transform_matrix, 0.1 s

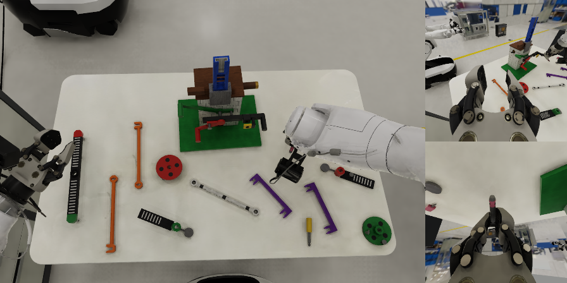R 537 -214 60, 30 -16 -94, 53 85 2, 9. L 469 356 281, 80 -59 -3, -59 -80 0, 41. Camera 186 53 897, 39 -2 -92, -6 -100 0
right matrix: -0.797 0.526 0.299 0.537 0.501 0.850 -0.162 -0.214 -0.339 0.021 -0.941 0.060; gripper: 0.009
left matrix: 0.025 -0.594 0.804 0.469 -0.022 -0.804 -0.594 0.356 0.999 -0.003 -0.033 0.281; gripper: 0.041

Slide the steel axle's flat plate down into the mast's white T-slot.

right matrix: -0.807 0.495 0.321 0.533 0.503 0.862 -0.064 -0.213 -0.308 0.110 -0.945 0.074; gripper: 0.000
left matrix: 0.025 -0.594 0.804 0.469 -0.021 -0.805 -0.593 0.356 0.999 -0.002 -0.033 0.281; gripper: 0.040
